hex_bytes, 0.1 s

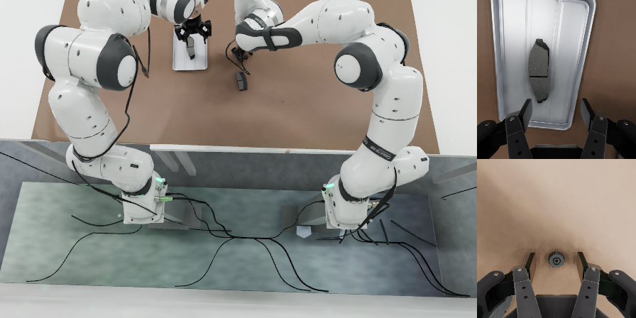R 38 1058 777, 1 100 0, 74 -1 67, 54. L -168 1002 801, 0 100 0, 99 0 16, 68. Camera 1069, 1 96 29, 100 -1 0

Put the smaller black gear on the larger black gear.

800800800800800800612800800800800800800387
